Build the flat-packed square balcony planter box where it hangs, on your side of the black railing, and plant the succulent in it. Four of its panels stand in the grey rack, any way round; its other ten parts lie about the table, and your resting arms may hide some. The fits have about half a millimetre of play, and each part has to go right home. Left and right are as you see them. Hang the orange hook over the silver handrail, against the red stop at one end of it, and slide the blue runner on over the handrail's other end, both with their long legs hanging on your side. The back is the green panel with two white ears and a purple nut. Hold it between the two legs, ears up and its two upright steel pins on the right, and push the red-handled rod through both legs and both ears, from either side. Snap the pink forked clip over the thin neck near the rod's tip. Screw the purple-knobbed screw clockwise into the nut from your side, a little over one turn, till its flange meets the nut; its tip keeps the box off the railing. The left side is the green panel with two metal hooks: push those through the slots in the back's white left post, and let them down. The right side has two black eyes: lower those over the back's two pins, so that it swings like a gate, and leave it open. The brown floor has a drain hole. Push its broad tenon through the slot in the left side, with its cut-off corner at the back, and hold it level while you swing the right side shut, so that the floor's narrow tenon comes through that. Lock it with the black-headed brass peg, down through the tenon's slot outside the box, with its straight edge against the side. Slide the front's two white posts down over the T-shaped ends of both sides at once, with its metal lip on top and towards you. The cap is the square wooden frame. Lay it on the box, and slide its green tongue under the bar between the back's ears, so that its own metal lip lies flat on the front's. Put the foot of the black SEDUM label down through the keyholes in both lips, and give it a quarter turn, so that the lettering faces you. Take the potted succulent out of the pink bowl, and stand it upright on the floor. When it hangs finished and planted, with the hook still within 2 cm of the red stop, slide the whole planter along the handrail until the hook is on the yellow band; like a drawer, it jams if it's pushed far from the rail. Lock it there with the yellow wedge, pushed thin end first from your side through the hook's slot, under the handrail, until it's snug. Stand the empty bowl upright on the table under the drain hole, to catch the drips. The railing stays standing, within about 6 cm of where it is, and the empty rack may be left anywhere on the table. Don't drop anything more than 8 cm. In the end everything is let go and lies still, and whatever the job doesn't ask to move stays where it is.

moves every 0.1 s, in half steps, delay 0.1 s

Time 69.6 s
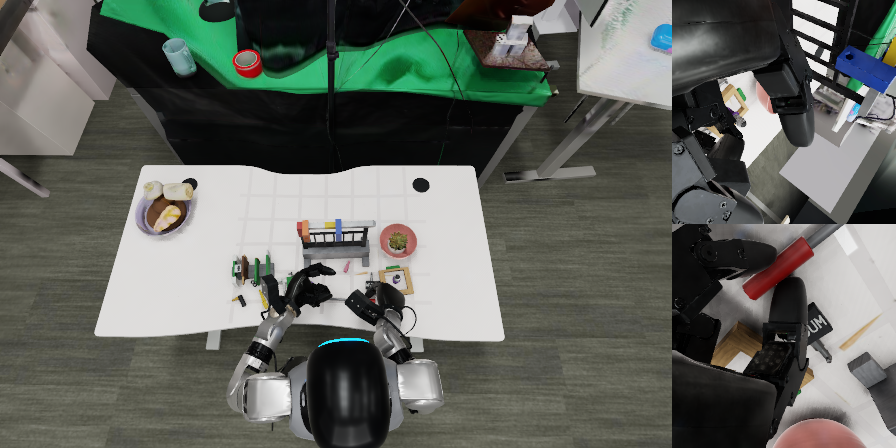C564 R517767310447584505520507598013e545726252 L490720316586450492486491401049e444719253

hold
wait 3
R501494498
R501488498
R500472500
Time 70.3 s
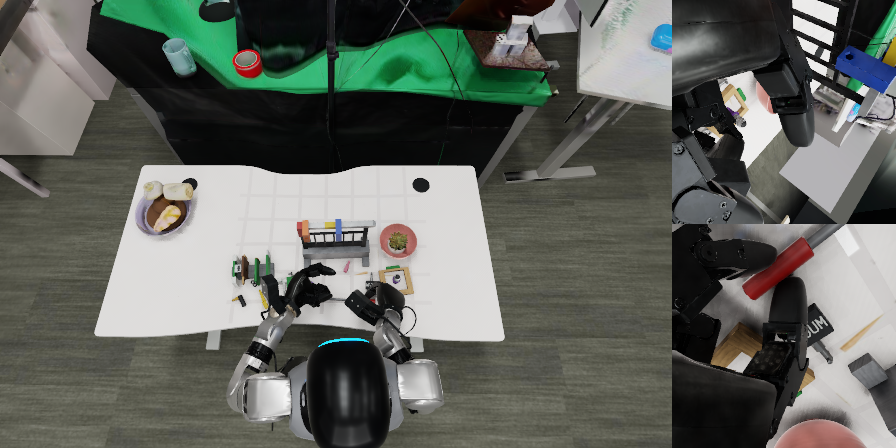C564 R516767309447585504521509597013e545726252 L490720316586450492486491401049e444719253

R501460506
R501460506
R499464507
R499474507
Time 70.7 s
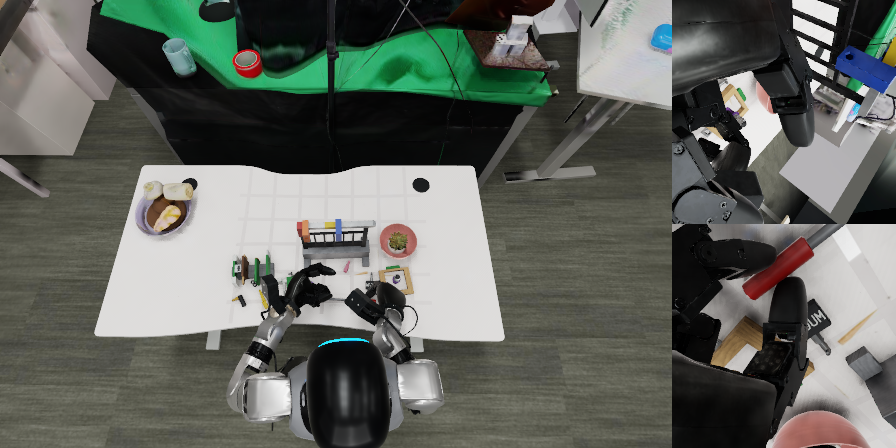C564 R516762309447584503521510597013e546725252 L490720316586450492486491401049e444719253

R499484507
R499492507
R501494508
R501494508
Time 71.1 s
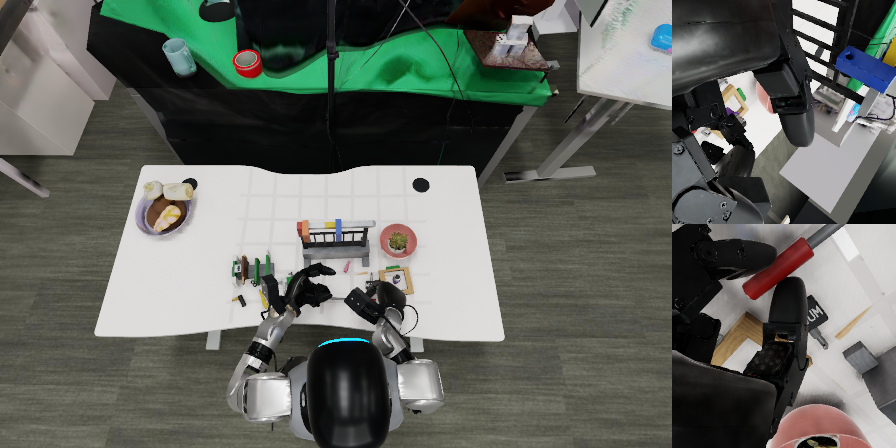C564 R516760309447584503521510597013e546725252 L490720316586450492486491401049e444719253

R499494507
R501494506
R502496504
R500496503
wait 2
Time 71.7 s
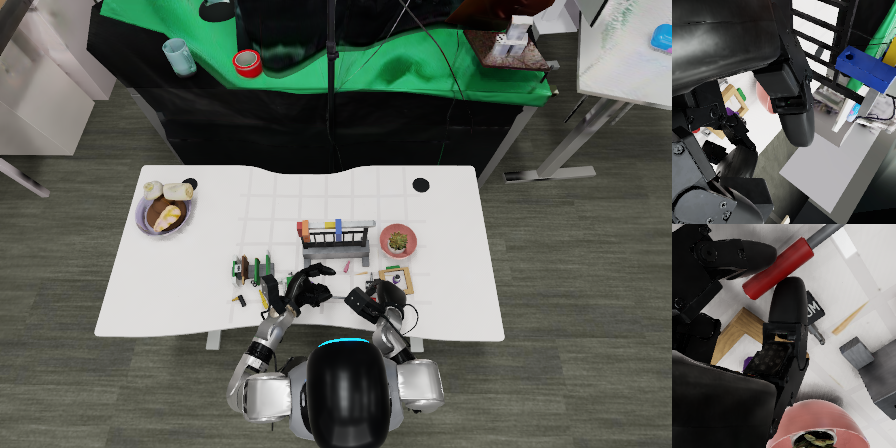C564 R516760310447584504520508598013e546725252 L490720316586450492486491401049e444719254

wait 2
R505498504504498498490 L506496505497500500500
R511496509507494495490 L511494509493500502500
R521490515513488487490 L521492515482498509500
R526486519517486483490 L530492517476498514500
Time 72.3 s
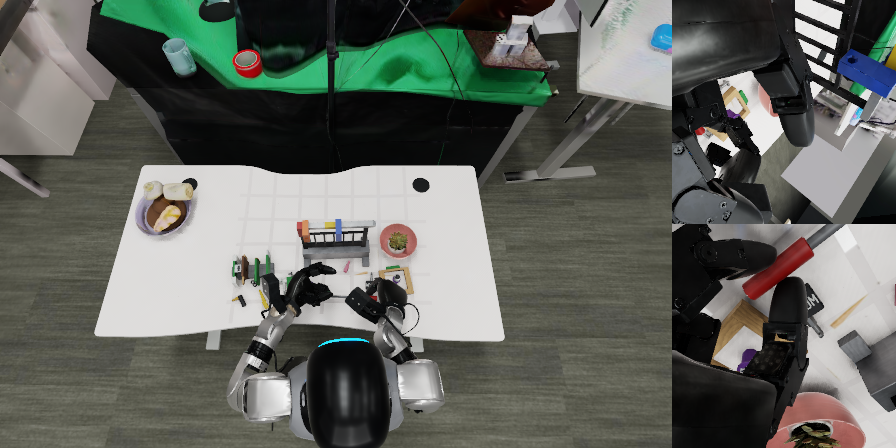C564 R518759311449586506518505598013e548725253 L491720317587451495487488402049e444719254

R531480526524482478490 L526496519469498521500
R531474528526478478490 L520500519465500526500
R532472530528476476490 L509486526466496529500
R531470528528476476490 L506472534468494526500
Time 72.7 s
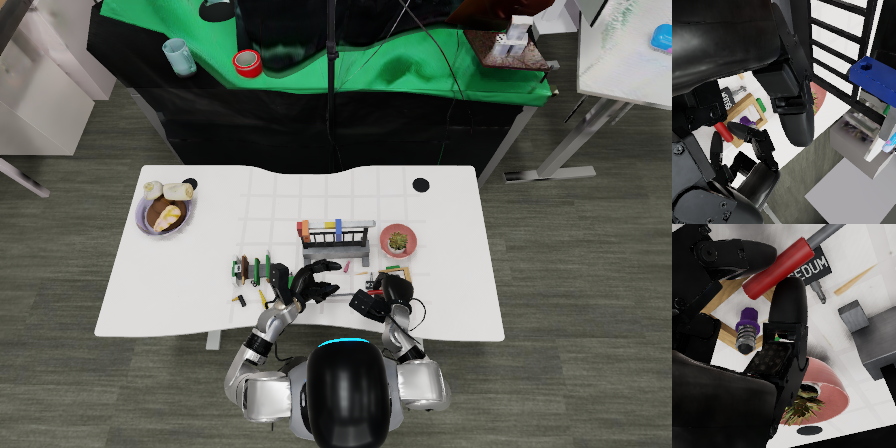C564 R524757315459591512506490599013e553723254 L494720321593463504493469405049e443717259

R529468527528474476491 L524480531468488520500
R528466526528474476491 L543500526463484513500
R526464525528474476491 L562502523462486508500
R524462525528474476491 L566498527465490505500
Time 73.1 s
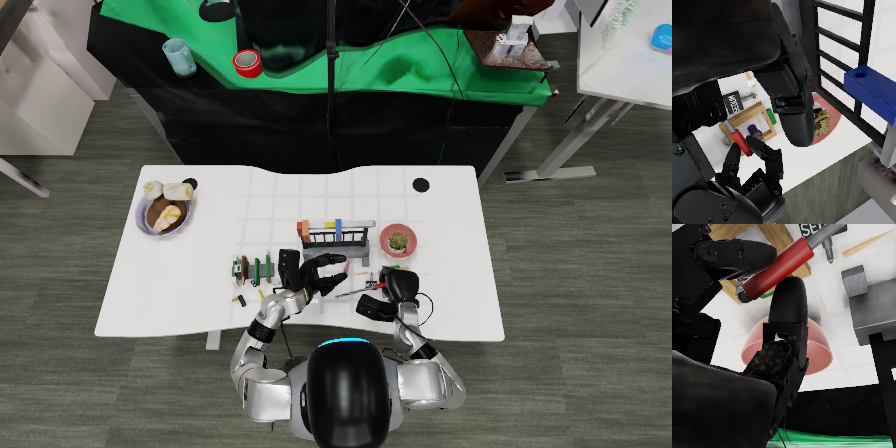C564 R530753319470593521487475596013e560720255 L499717326595476518504451413049e446716268

R525462523526472475491 L551498520473496504500
R523462522526472478491 L538502511482500503500
R522460521526472478491 L519502503490502502500
R522458521527472481491 L513498500
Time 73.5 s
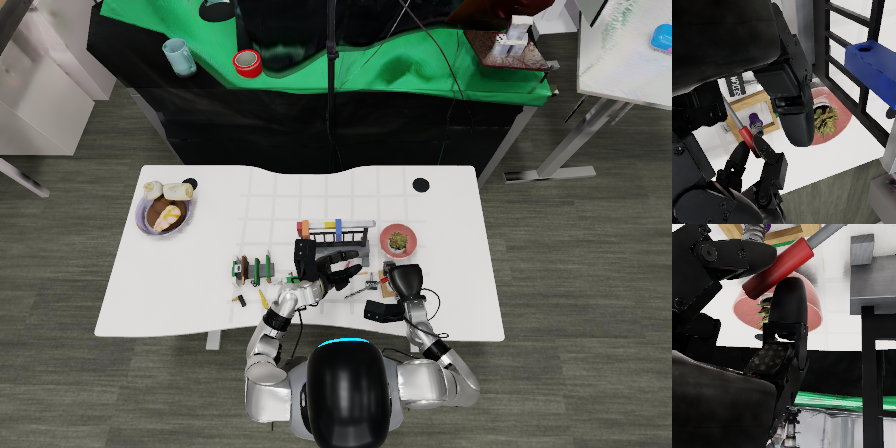C564 R534747322479593530466464587013e567715256 L506717329595481525509440421049e454716274

R523456519527472481491 L507498498
R523456519527470483491 L506496499
R523450522529472490491 L506496499
R525444523531472494491 L507496498
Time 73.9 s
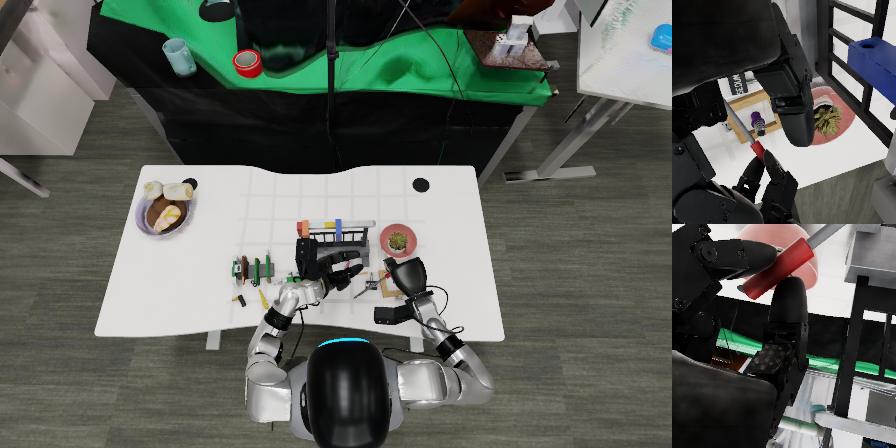C564 R537741325483589541445457571013e572709258 L507717329595481525509439421049e454716275

R534438528533480507491 L506498499
R541436535537486515491 L503498500
R557466545531504526491
R570498551522518529491 Le508506496
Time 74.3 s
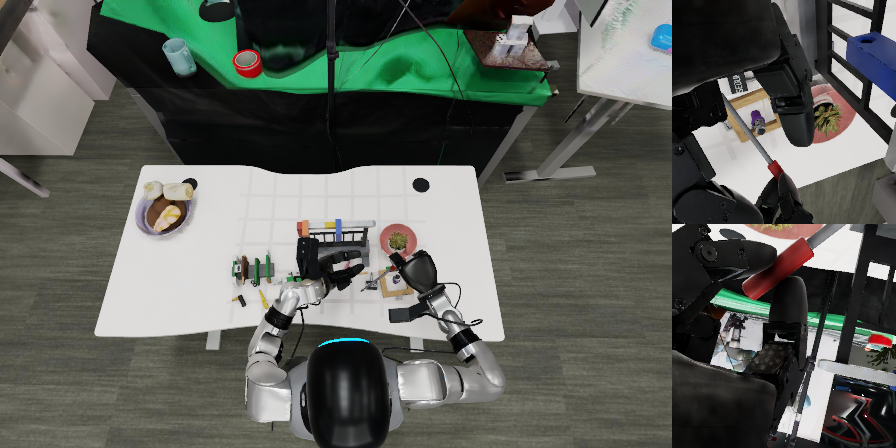C564 R540733330473579554437443553013e575705260 L507717329595482524508439421049e454716275

R554536548508524530491 Le509506495
R533560541500522528491
R514566533495518525491 L495504503
R506544531503514528491 L497504500
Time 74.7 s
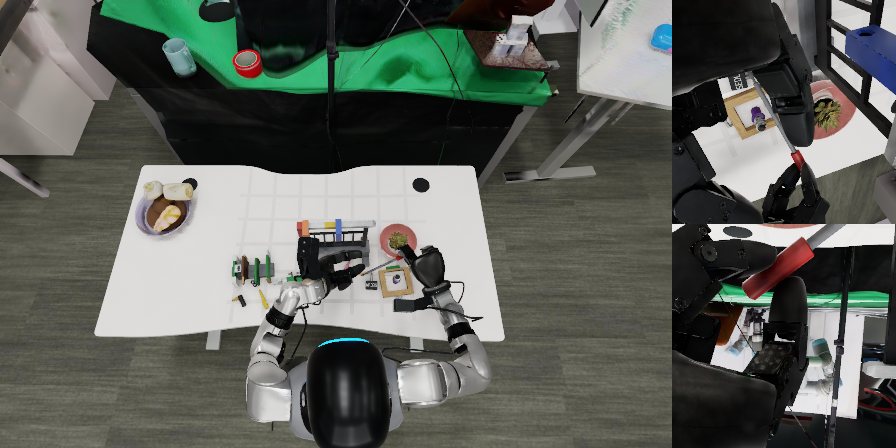C564 R544739337465570562453430553013e571710264 L508716329595481523507439421049e456716275

R497516529510510532491
R495488527518508538491
R502472525519508539491
R510460522522510542491
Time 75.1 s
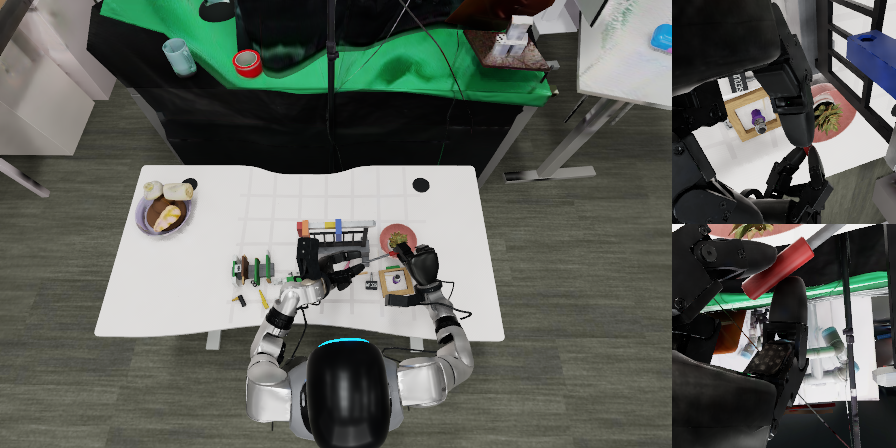C564 R539742342454559567469419549013e564714270 L507717329595481524508439421049e456717275

R516454521522512542491
R521452518522512539491
R524456515520512535491
R524462512517512530491
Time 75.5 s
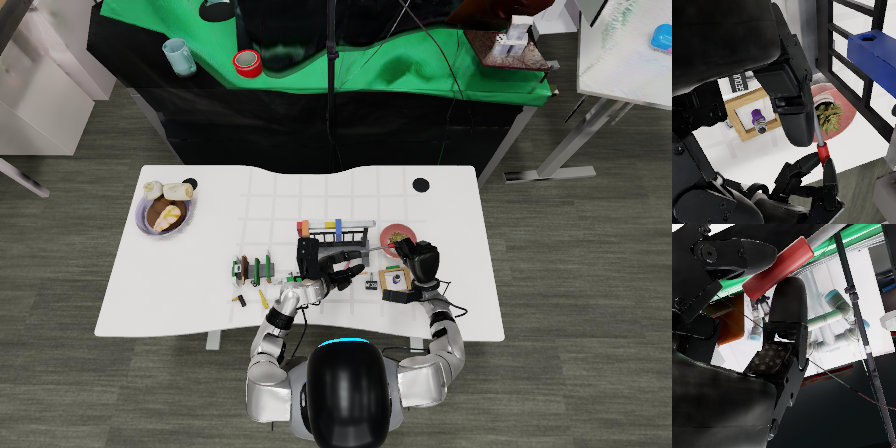C564 R537735345445538574489409539013e561716273 L507717329595481524508439421049e456717275

R524468509514510524491
R524472509512510520491
R524474509510510519491
R522476508510510519491
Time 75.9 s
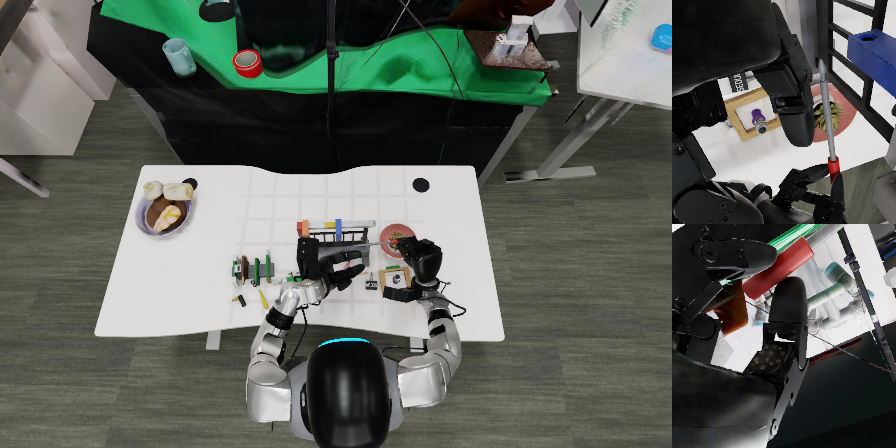C564 R538730346442526578501405532013e559716275 L507717329595481524508439421049e456717275

R522480508507508516491
R520482507507508514491
R520482507507508514491
R520486507505508512491
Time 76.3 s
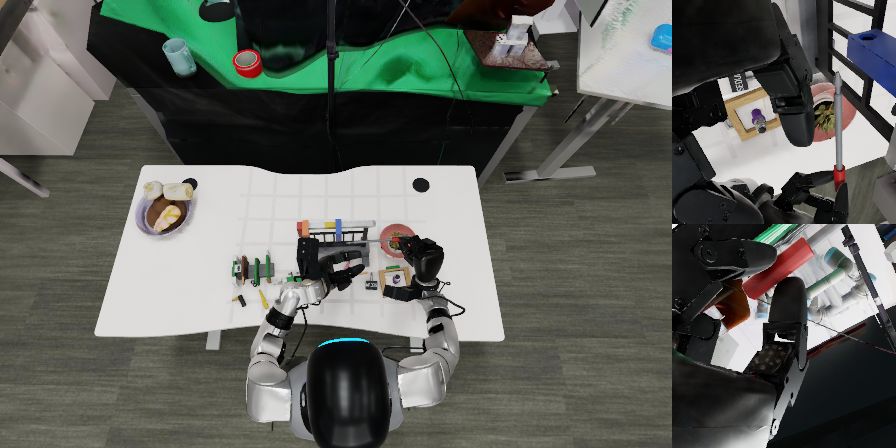C564 R538728346442518579508404528013e558716276 L507717329595481524507439421049e456717275

R519490508504508508491
R518494507501508506491
R516494506502506504491
R516494506502506504491
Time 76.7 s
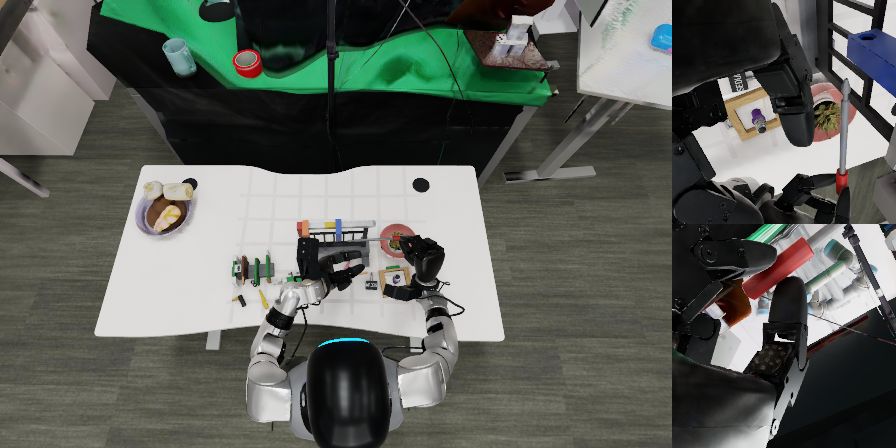C564 R539727347442515580511404526013e558716276 L507717329595481524507439421049e456717275

R515494504500506503491
R512496505
R507496504
R506498502
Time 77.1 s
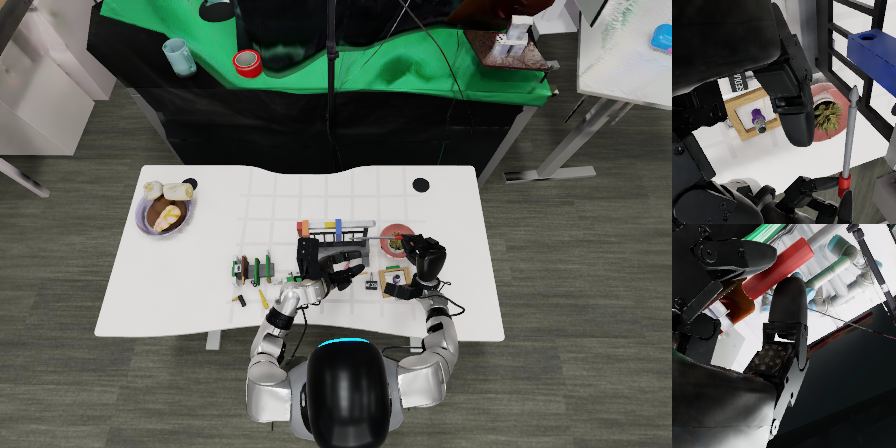C564 R540726347443514581513404526013e558716276 L507717329595481524507439421049e456717275

R504500501
hold
hold
hold
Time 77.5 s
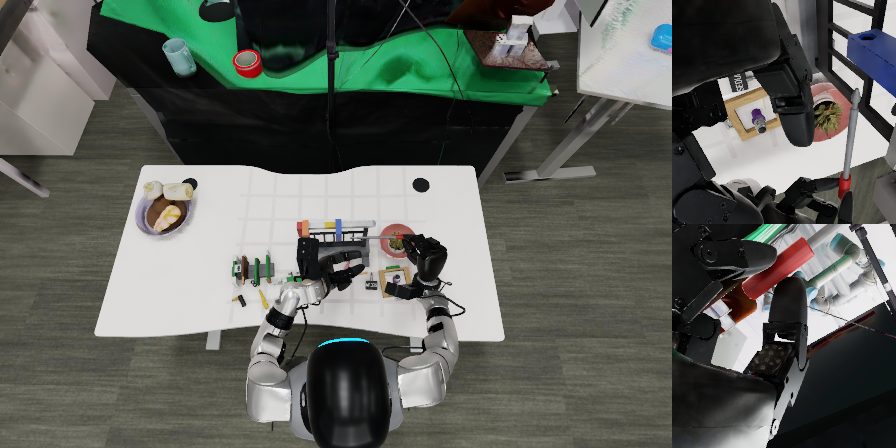C564 R541726347444514582513404526013e558716276 L507717329595481524507439421049e456717275

hold
R493500502
R486500504
R482500506
R478500505502496501491
R476500504
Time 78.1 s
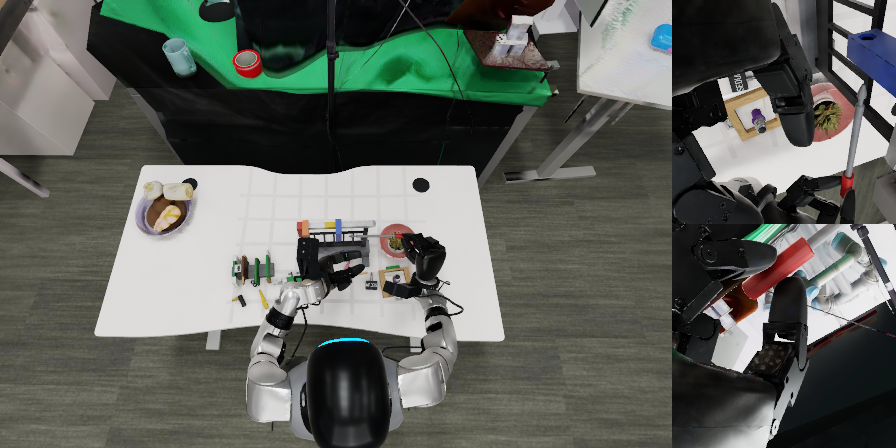C564 R540726348445514582514404526013e557716277 L507717329595481524507439421049e456717275

R477504502
R482506500
R487502500
R490502499
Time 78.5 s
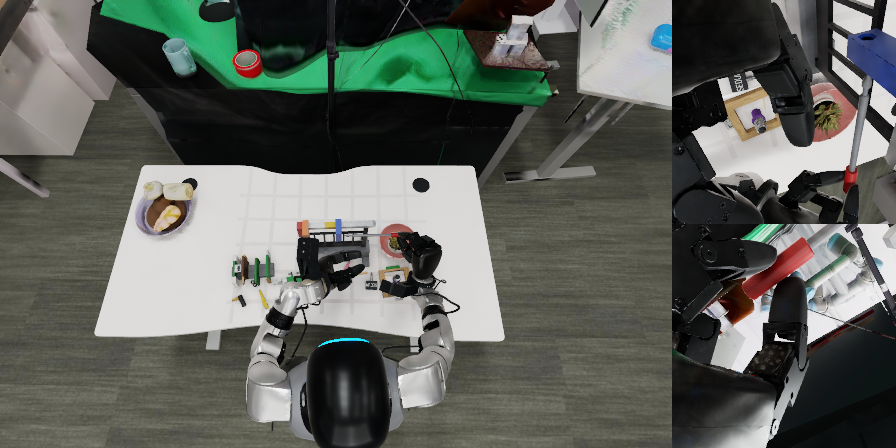C564 R537726349444513582514404525013e556716278 L507717329595481524507439421049e456717275

R493502499
R491502498
R491502498
R494502498
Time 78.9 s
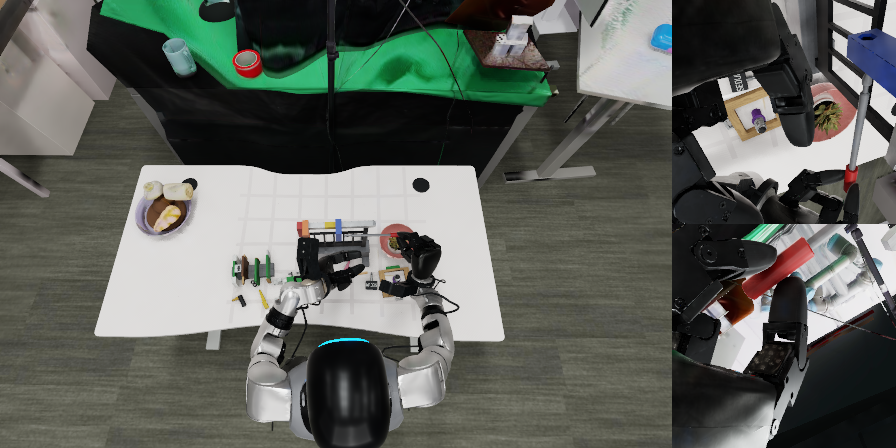C564 R537726349444514582514404525013e556716278 L507717329595481524507439421049e456717275

R496502499
hold
hold
hold
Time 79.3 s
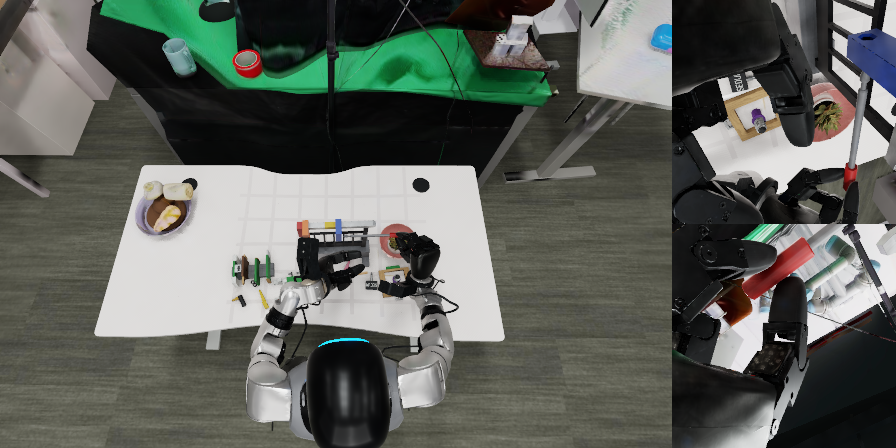C564 R536726349443514581513404526013e556717278 L507717329595481524507439421049e456717275

hold
hold
R501500498
R501500498500500497491
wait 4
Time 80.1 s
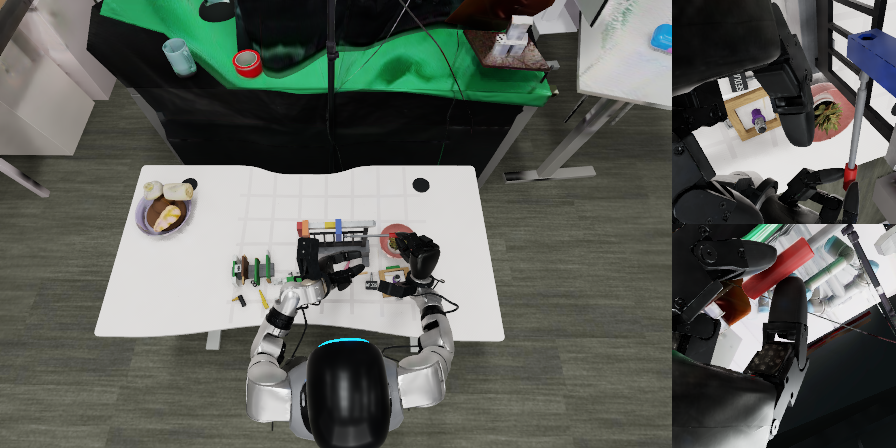C564 R536726348443514581513404525013e556717277 L507717329595481524507439421049e456717275

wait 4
R501500498498502499491
R498500499
hold
R494498501
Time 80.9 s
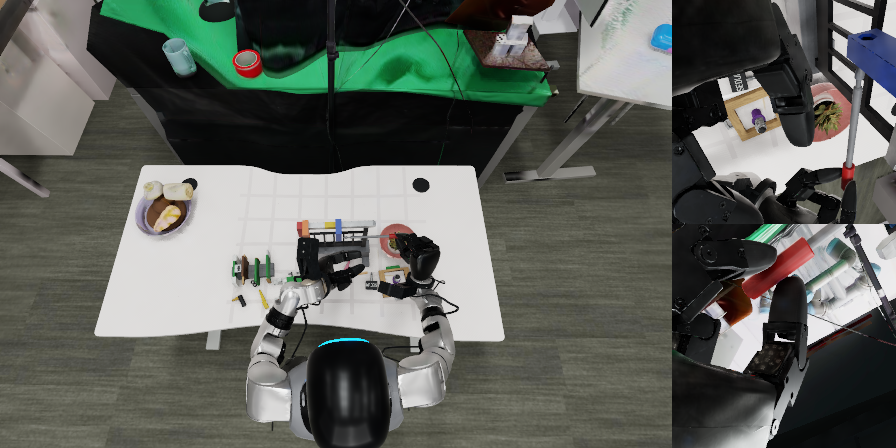C564 R536727348444516581511404526013e556717277 L507717329595481524507439421049e456717275

R489500501
R484500500
R483502499
R481502497
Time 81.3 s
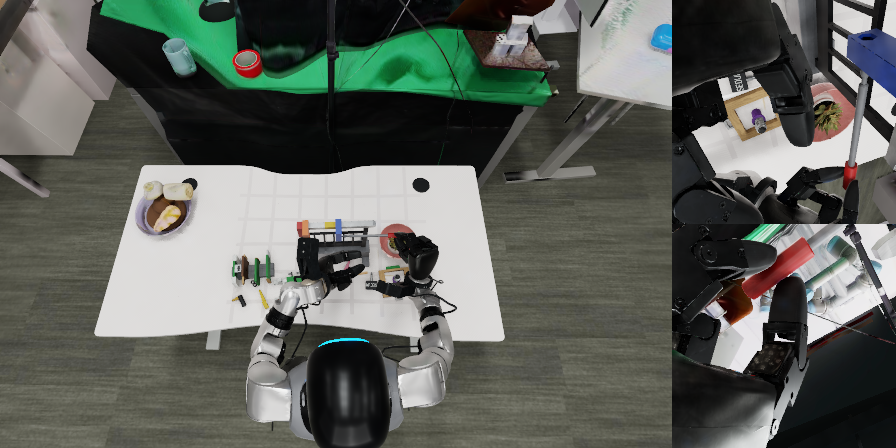C564 R535726348444515582512404526013e556717276 L507717329595481524507439421049e456717275

R481502497
R484502497
R488502498e490508494
R491500498
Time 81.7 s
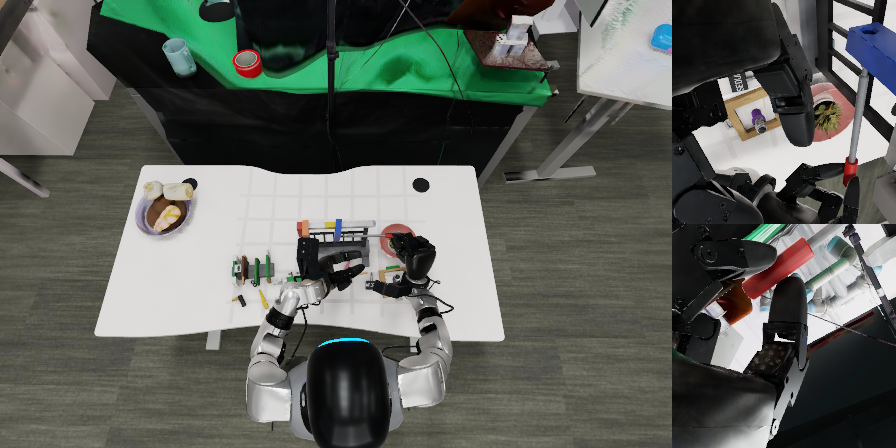C564 R533726348445515582512404526013e555718276 L507717329595481524507439421049e456717275

R496500499
hold
R496502499
R497502497
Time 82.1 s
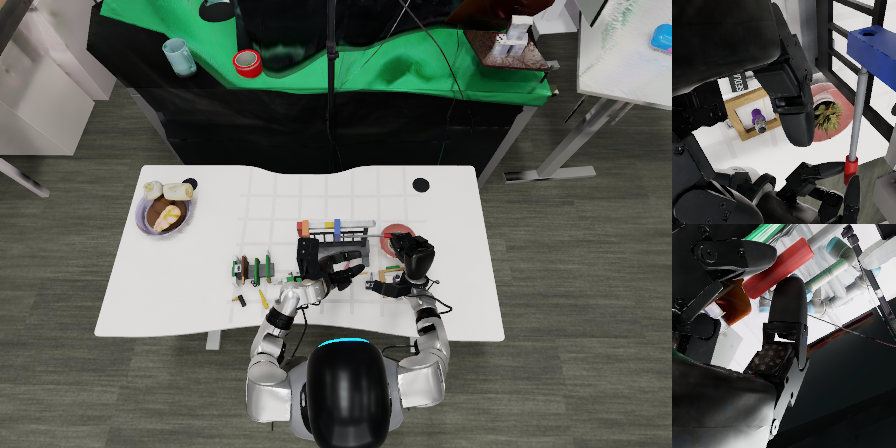C564 R533726348445515582512404526013e554719276 L507717329595481524507439421049e456717275

hold
hold
hold
hold
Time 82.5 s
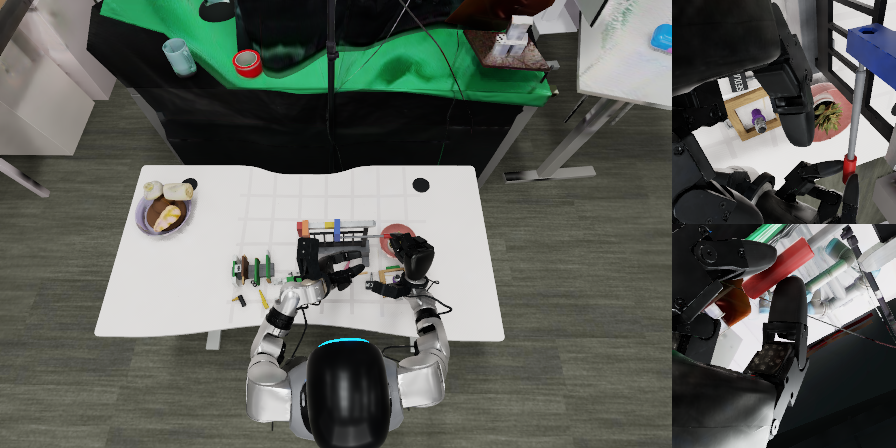C564 R532727348444515582512404526013e554719275 L507717329595481524508439421049e456717275

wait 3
R504498501
R510498501
R514498502
R520498501
R517500501
R517498501502500501491
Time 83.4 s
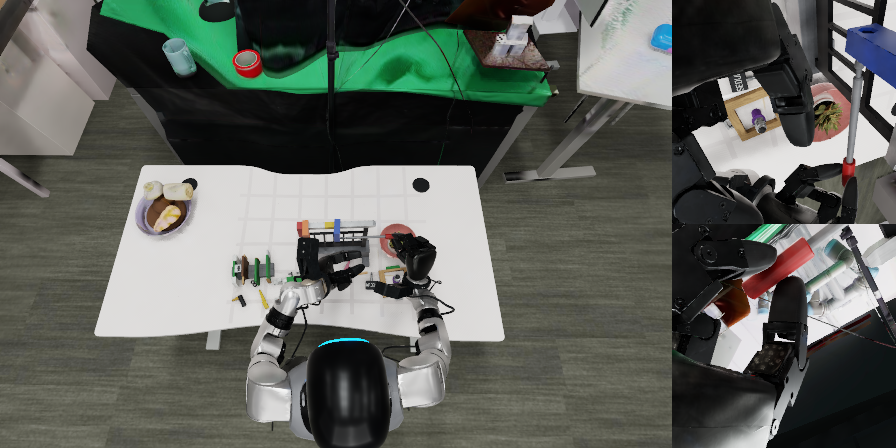C564 R534727348443516581511404526013e555718275 L507717329595481524508439421049e456717275

R519498503
R516498503
R510498503
R507496504
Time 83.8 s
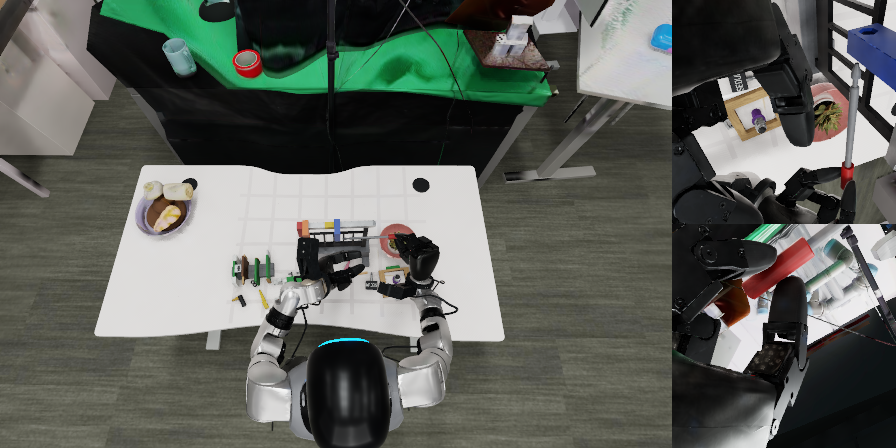C564 R536727348443515581511404526013e555718276 L507717329595481524508439421049e456717275

R506496502
R506496502
R506496502
R505498504
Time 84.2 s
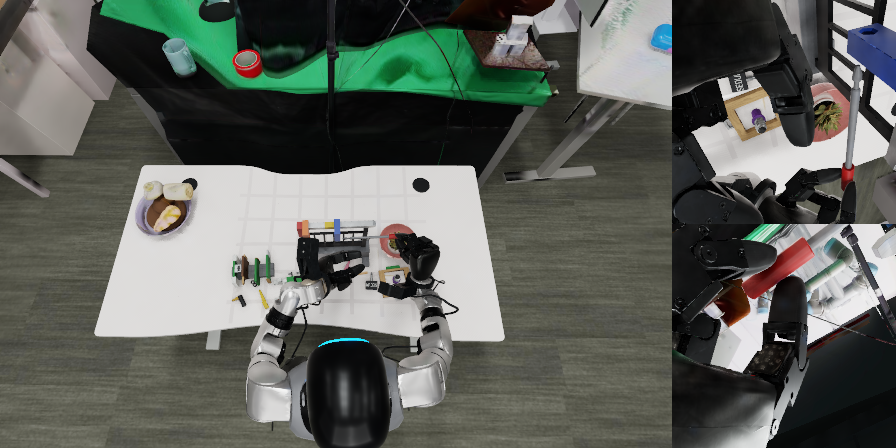C564 R536726348443515581512404526013e556718276 L507717329595481524508439421049e456717275

hold
hold
hold
hold
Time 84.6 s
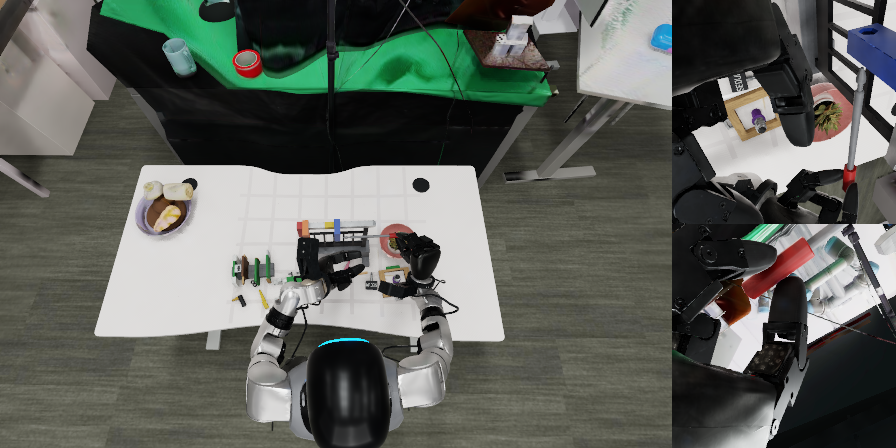C564 R536726348443515581512404526013e556717276 L507717329595481524508439421049e456717275

hold
L507490501503500500500
L513482500507502501500
L527460499514506502500
L537444497520508501500
L554422488527514502500
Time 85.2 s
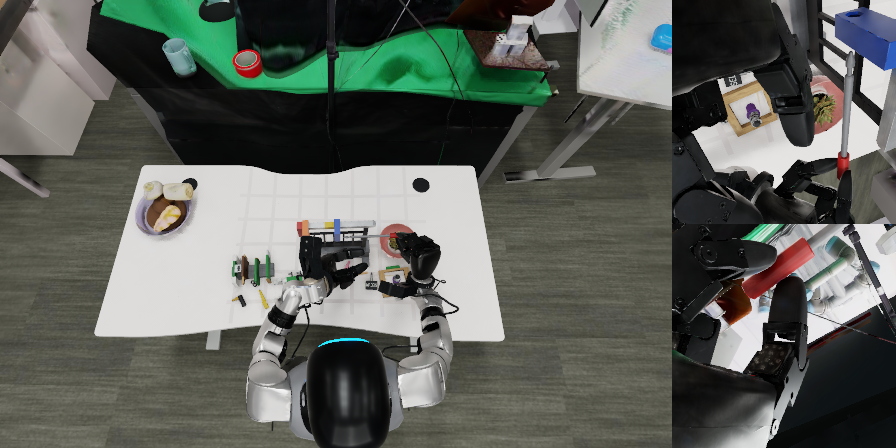C564 R536726348443515581512404526013e556717277 L510713329596480521506443418049e457716277

L564410480530516504500
L568406471536516507500
L569412464536514510500
L558430468539508512500
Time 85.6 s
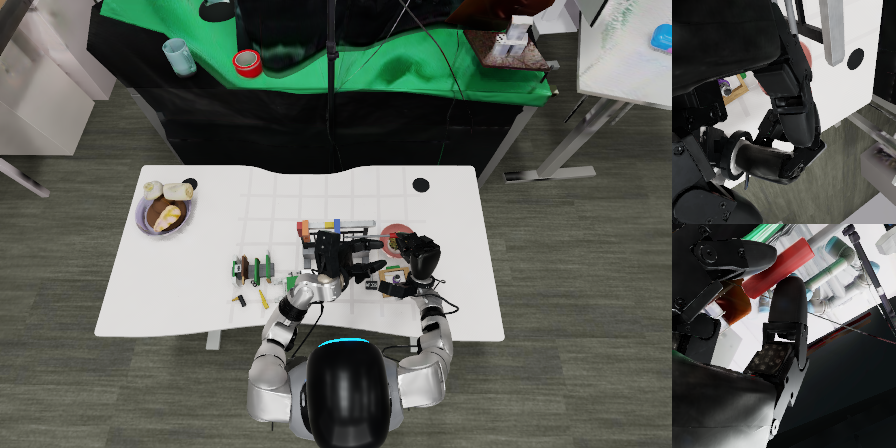C564 R536726348443515581512404526013e556717277 L521696327597479509500460408049e463711283

L546444479541500513500
L527466499541490513500
L517474511541484511500
L501486524541480511500
